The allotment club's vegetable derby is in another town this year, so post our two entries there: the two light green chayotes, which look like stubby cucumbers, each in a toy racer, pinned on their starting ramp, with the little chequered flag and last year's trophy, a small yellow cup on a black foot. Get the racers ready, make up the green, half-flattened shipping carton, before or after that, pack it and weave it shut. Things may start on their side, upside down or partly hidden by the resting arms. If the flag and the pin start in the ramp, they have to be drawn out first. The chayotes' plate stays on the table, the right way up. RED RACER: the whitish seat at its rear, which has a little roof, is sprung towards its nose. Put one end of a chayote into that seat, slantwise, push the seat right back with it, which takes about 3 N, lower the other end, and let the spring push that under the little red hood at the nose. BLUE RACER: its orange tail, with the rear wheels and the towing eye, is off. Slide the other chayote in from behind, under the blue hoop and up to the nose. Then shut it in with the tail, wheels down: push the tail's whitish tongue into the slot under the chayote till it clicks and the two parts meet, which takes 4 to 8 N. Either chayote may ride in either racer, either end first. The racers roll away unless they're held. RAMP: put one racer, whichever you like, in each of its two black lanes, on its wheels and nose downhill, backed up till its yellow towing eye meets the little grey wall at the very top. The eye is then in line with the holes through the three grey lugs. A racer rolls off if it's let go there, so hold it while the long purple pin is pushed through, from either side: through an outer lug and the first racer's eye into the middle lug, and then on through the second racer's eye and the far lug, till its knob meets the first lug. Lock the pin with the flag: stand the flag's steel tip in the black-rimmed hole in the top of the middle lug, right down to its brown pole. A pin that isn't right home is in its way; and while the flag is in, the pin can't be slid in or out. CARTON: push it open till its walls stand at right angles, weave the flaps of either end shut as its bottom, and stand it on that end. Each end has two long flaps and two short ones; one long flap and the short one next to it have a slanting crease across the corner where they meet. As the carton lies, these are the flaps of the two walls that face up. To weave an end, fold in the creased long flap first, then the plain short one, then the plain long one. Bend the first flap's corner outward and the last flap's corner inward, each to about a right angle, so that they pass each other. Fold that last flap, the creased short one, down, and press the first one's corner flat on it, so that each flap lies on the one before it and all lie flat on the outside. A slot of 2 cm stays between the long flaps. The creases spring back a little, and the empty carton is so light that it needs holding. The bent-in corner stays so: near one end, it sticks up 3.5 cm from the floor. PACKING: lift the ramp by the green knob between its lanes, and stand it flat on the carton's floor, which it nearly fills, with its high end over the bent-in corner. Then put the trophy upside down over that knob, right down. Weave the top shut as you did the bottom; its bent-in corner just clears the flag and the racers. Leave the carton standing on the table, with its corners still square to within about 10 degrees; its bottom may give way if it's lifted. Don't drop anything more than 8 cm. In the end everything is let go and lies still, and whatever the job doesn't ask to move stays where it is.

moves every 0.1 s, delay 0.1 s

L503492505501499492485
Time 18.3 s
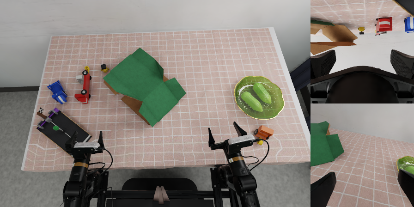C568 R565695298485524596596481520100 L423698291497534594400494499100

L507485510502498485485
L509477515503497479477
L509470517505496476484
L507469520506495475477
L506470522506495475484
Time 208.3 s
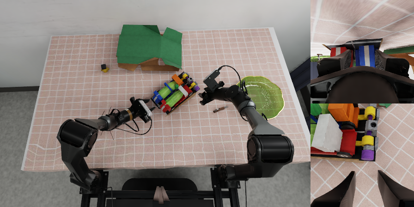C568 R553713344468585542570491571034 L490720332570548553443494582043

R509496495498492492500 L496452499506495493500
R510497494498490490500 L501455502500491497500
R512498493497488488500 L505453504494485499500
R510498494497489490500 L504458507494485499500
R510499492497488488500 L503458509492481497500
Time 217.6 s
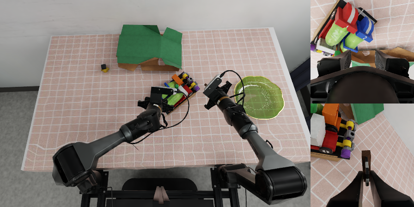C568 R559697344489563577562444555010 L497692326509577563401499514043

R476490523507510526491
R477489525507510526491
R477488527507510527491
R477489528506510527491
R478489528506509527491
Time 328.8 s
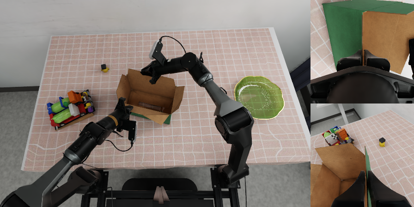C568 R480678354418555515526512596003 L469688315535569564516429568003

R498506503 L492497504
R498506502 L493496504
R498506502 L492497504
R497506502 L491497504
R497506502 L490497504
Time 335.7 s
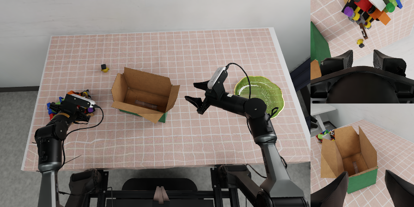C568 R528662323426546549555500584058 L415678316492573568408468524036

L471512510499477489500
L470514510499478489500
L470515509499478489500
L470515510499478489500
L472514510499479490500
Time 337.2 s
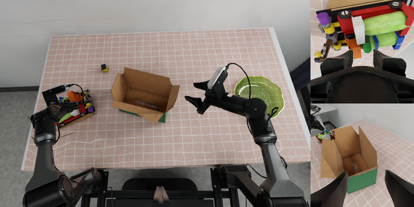C568 R528662323426546549555500584058 L394695320480585550407499464036

L491500505501496499500
L494498505
L495497505
L496497505
L496497505
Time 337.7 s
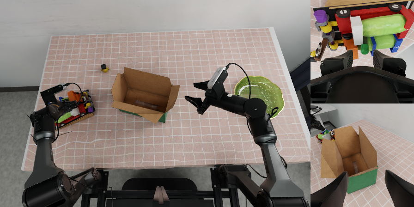C568 R528662323426546549555500584058 L392696321480585548409501459036

L496496505
L496497505
L496497505
L496497505
L496497505
L496497505
L496497504
L498498502
L499498501
hold
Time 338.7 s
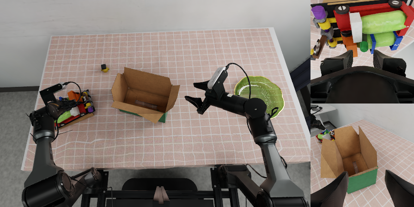C568 R528662323426546549555500584058 L391696322479584549409501459036

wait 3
L496510506
L493521512499501501500
L492526515
L493527515
L496524511500501500505
L497521507499500500505
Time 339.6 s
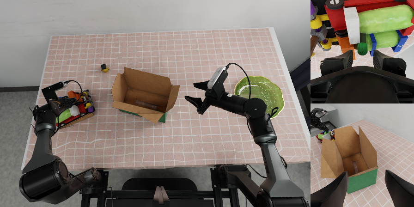C568 R528662323426546549555500584058 L388703327478584549409500459037

L500514503
L502509500
L504504497500500499485
L504502496500500499485
L504502496499501499466
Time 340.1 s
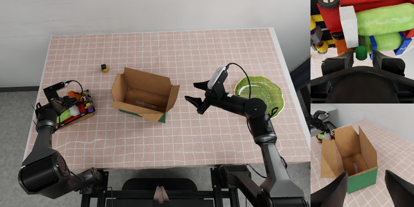C568 R528662323426546549555500584058 L387706329477584549409499459031

L504500496499501499473
L504500496500500499482
L505500496500500499482
L505500496499500499482
L504500495
L504488495501500499490
L504476495502500500490
L506457496503501501490
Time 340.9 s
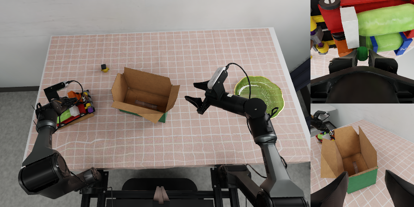C568 R528662323426546549555500584058 L387706328478585548408499460019

L505438500506501502490
L505422506509501503490
L505414509510501504490
L508413508510501504490
L511416505509502504490
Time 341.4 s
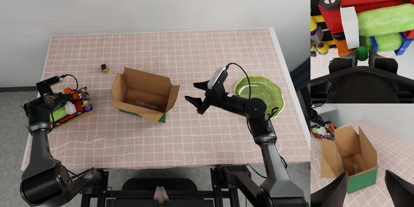C568 R528662323426546549555500584058 L390688327480586547408500461019

L515418504512503505490
L516419503516503506490
L518418504520503507490
L518416504523504508490
L519414504524504508490
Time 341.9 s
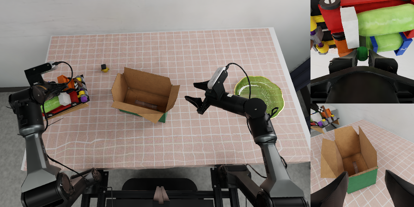C568 R528662323426546549555500584058 L395664328479580556406500465019

L519413503525504509490
L530422502523506507490
L541431501521508506490
L547448501516509504490
L548461500513509502490
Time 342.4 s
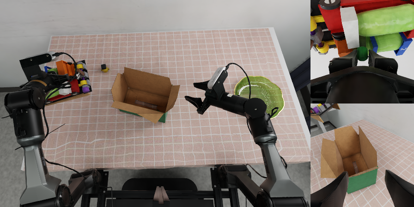C568 R528662323426546549555500584058 L407644330480568571404499473019

L543468499512508501490
L542469498512509501490
L542469499512509500490
L540470499511509500490
L541471499511508499490
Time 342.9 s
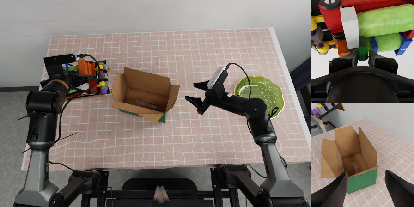C568 R528662323426546549555500584058 L425642330488567573401498486019

L542470499511509499490
L540470501512508499490
L540471502511509498490
L541471502511509498490
L539472502510509498490
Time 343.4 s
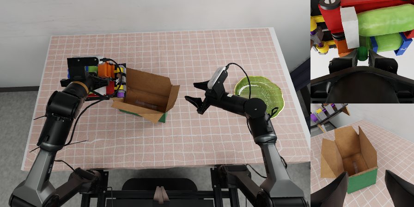C568 R528662323426546549555500584058 L443642329497566575400498498019

L541472502510509497490
L542472502510509497490
L539472502510509497490
L540471502510509496490
L541471502510509496490
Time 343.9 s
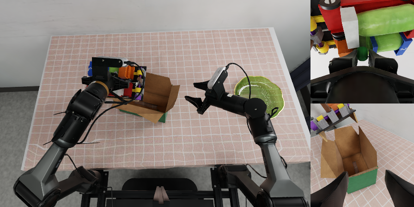C568 R528662323426546549555500584058 L461642329506567574401497511019

L539471501510509496490
L537474501509509496490
L532476501508508496490
L527476501508507495490
L523475501508506495490
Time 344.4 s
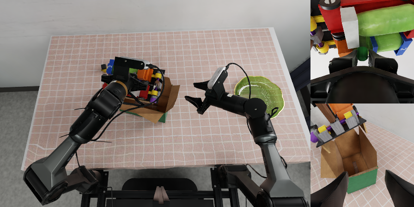C568 R528662323426546549555500584058 L476643330514567573402497522019

L516473500508504495490
L511476500507503495490
L505479499506502495490
L502481499506502495490
L502482499506502495490
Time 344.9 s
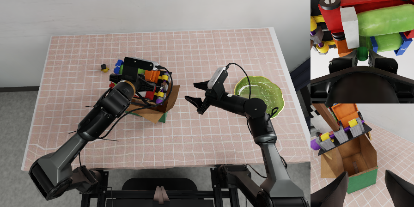C568 R528662323426546549555500584058 L481645330516568571403496525019

L502484499505502495490
L502485500505502495490
L503484500505502495490
L502481501506502495490
L502479501507502495490
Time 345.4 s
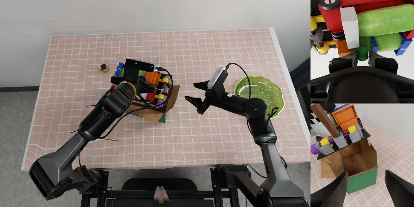C568 R528662323426546549555500584058 L482648329516571569403497526019

L501477501508502496490
L501476501508501496490
L501476501508502495490
L500476502508501495490
L500475502508501495490
L501475501508502495490
L501475501508502495490
L500487504505501496490
L499497506502500496490
L500496506502500496490
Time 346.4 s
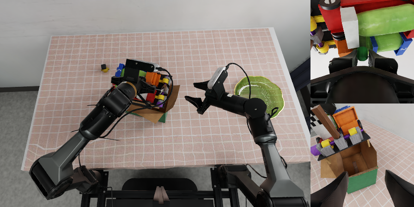C568 R528662323426546549555500584058 L482650329516572567403498525019

L502497506502501497490
L503495507502502497490
L502493507502502496490
L502491506503502496490
L503489505504502496490
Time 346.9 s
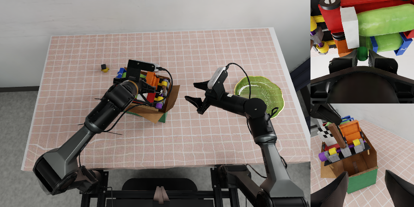C568 R528662323426546549555500584058 L481658331513578561403497524019

L503487505505502496490
L504487505505501496490
L504487506505501496490
L504487506505502496490
L503485505505502495490
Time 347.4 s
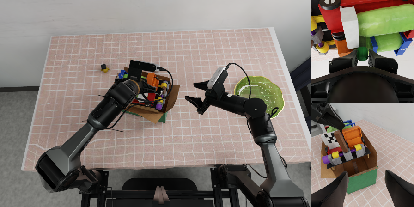C568 R528662323426546549555500584058 L481662332512581558403497524019

L503482504506502495490
L503480503507502495490
L503479503507502496490
L503479503507501496490
L503479502507501496490
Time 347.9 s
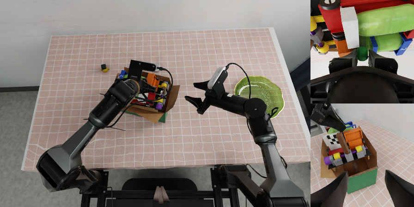C568 R528662323426546549555500584058 L481663332512581557403498524019

L503478502507501495490
L502478503507501495490
L502478503507501496490
L503478502507502496490
L504479506506502495490
L505480510505503495490
L507482511505503494490
L507482511505503494490
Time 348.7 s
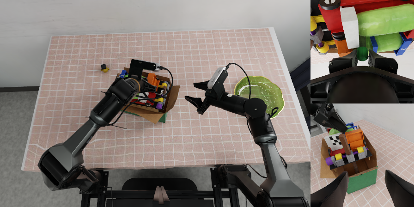C568 R528662323426546549555500584058 L482665334513582555403498525019

L506484509506503495490
L506484508507503495490
L506485507507502495490
L505488506507501495490
L504498505506501495490
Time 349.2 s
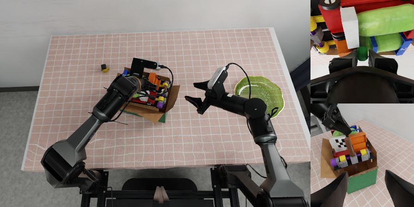C568 R528662323426546549555500584058 L483668336514583554404499526019

L504507504506501495490
L504511505506501495490
L504510505506501495490
L504508505507500495490
L504508506508500495490
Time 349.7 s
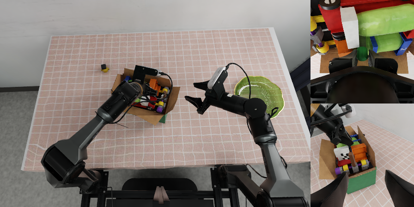C568 R528662323426546549555500584058 L483681336513585551404499527019

L504509506508500495490
L505510506508501495490
L506511506507501495490
L506511506507501495490
L506510507507501495490
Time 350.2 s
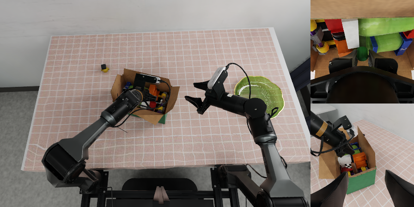C568 R528662323426546549555500584058 L482694336513585552403499526019

L507507507507501495490
L508497507507501495490
L508493507507502495490
L508491507507502495490
L508492507506502496490
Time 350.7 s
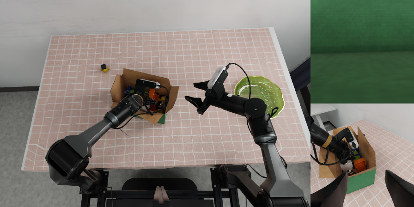C568 R528662323426546549555500584058 L481704335513585552403499525019

L507494506505501497490
L506495505504501497490
L506498504503501498490
L506499504502501498490
L506501503
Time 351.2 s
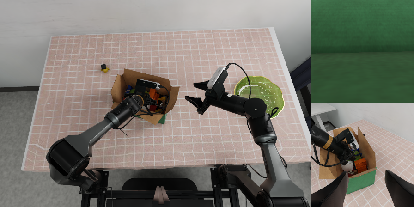C568 R528662323426546549555500584058 L482704336513584553403499525019

L505504503501501498490
L505506503500501499490
L505505503
L505505503
L505505502
L504505502
L504505502
L505505502
L504505502
L504505501
L504505501
L504505502
L502500501
L499495500
L499496500500500498522
L500497500500500499522
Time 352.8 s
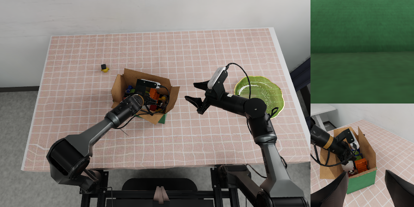C568 R528662323426546549555500584058 L482704336513584553403499526021

L500497500501500499517
L501497499
L501497499
L500497499
L500497499
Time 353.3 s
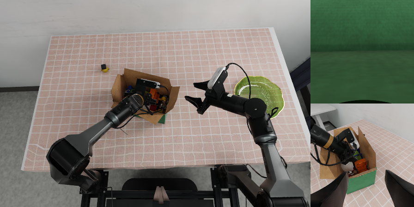C568 R528662323426546549555500584058 L482704337514583553404499526039

L500497499
L500497499
L498478492
L496459485
L492442478501500499500
L491435472501500498500
L484436468505500495500
L478439466508500492500
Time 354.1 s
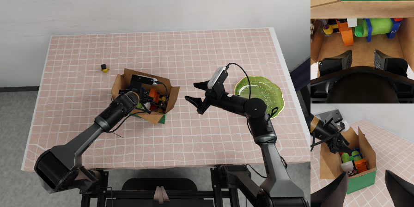C568 R528662323426546549555500584058 L479685332515581557403500526039

L467446483510496492500
L458455500509492493500
L459474516505490496500
L465485524503490498500
L471490528501491499500
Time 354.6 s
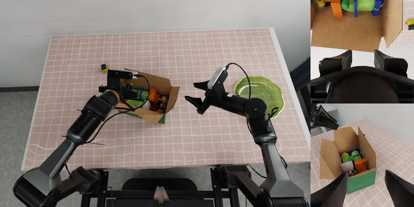C568 R528662323426546549555500584058 L465665332517571568402506518039

L482495522500494499500
L482500523499495500500
L480504526499495500500
L476505531499494500500
L483504524499495500500
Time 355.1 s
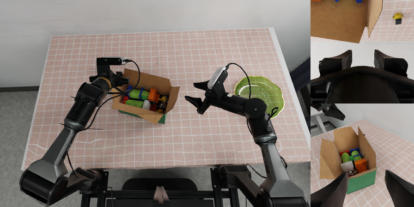C568 R528662323426546549555500584058 L455664344509571570400506508039

L482504523499495500500
L479505525499495500500
L474507529499494500500
L480506522499495499500
L481509521499496499500
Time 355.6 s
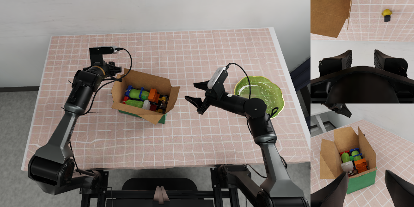C568 R528662323426546549555500584058 L445667355502572569400504499039

L479511523498496499500
L476514527498495500500
L482511521499496500500
L483515519498497499500
L481518521497497499500
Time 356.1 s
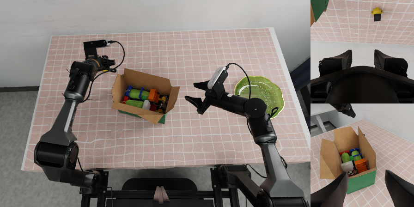C568 R528662323426546549555500584058 L436673365497575567400503492039

L478522524497496500500
L484518518497497500500
L487521516497497499500
L486524517497498499500
L484529519496498499500
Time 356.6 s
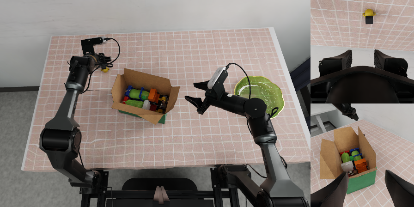C568 R528662323426546549555500584058 L429682373493578562401502487039

L489523515496498499500
L493526513496499499500
L496530512495499499500
L497533511494499499500
L498528509495499499500
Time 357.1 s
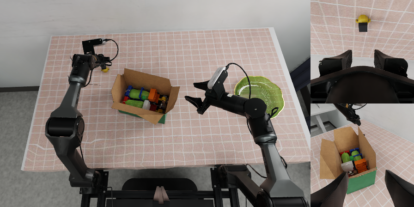C568 R528662323426546549555500584058 L424695379491582556401500484039

L499523507496500499500
L500518505497500499500
L500516504497500499500
L501514503
L502511502498500498500
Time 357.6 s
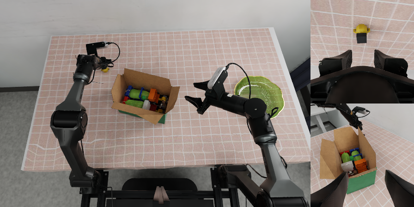C568 R528662323426546549555500584058 L423705382491585551401499484039

L502508502
L502507502499500499500
L501507502
L501507502499500499500
L502505502
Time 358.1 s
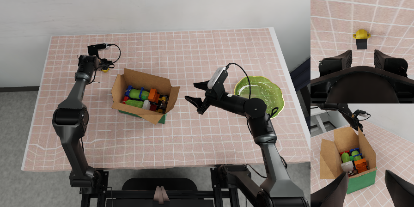C568 R528662323426546549555500584058 L423710382491587549401499484039

L502502502
hold
L502498500
L502498500
L502498500
L502498500
L502498500
L502498500
L501498500
L501498500
L501498500
L501498500
L501498500
L501498500
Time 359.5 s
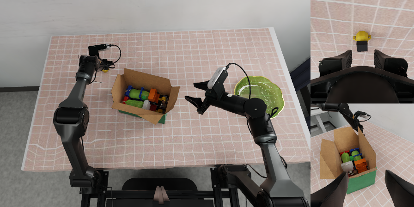C568 R528662323426546549555500584058 L423711383491587548401499484040

L501498500
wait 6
L498511506
L496524512
L495533517
L494538518
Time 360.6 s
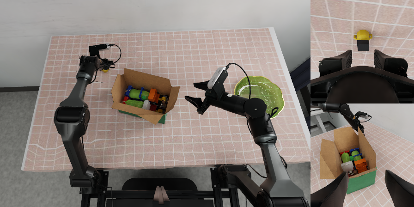C568 R528662323426546549555500584058 L423714385492587549401500484040

L495532515
L496524512
L498514507
L498508504
L498504501499499500491
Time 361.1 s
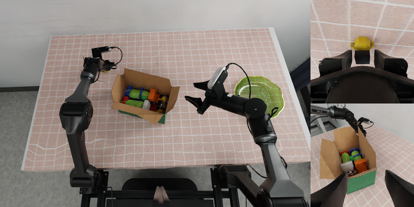C568 R528662323426546549555500584058 L422723390492587549401500484040

L499502499499499500491
L499503498499499500464
L499503497499500500468
L499503497499500500476
L499503497499500500476
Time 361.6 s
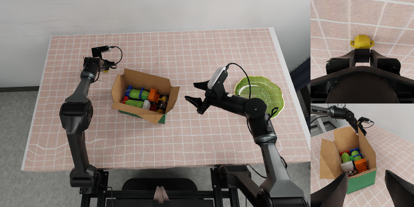C568 R528662323426546549555500584058 L422723390492587549401500484025

L499503497499499500476
L499503496
L499482497
L499461498501500500490
L499440502506500501490
L500429505511500501490
L502426505513501500490
L504428503513501500490
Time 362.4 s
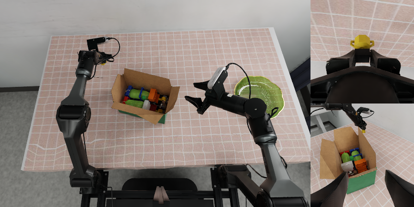C568 R528662323426546549555500584058 L423704392492582557401501484025

L512431496512504501490
L519434491511506501490
L529438484510509502490
L537442480509511502490
L544449473507514502490
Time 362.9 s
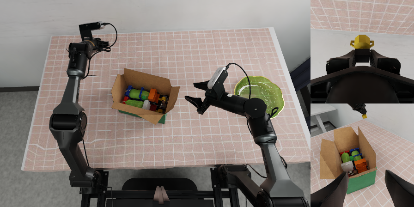C568 R528662323426546549555500584058 L428674391496569572400503491025

L547458468505515502490
L543473468502515503490
L539483470500514503490
L535490471499513503490
L525497478498509502490
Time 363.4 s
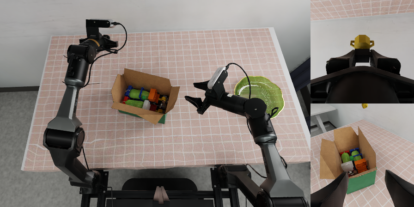C568 R528662323426546549555500584058 L445655380510561579401500512025

L526499477498509502490
L528501474497511503490
L533501470497513503490
L526501475498510503490
L525502474498510503490
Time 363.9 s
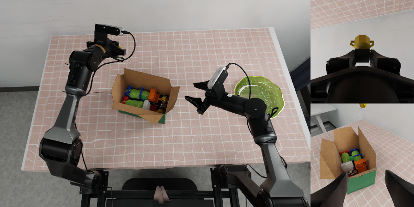C568 R528662323426546549555500584058 L456651370519561577404497526025

L526503471498511503490
L530503466498514503490
L524504473498511503490
L524508472497511503490
L524513469496512503490
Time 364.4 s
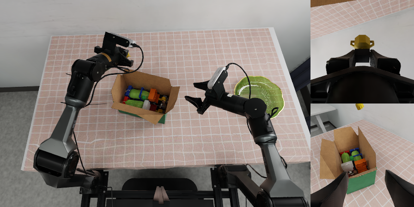C568 R528662323426546549555500584058 L466649359529561574409494541025

L528517464495514504490
L522514472495511504490
L520521474494511504490
L519528473493511505490
L522534469492513506490
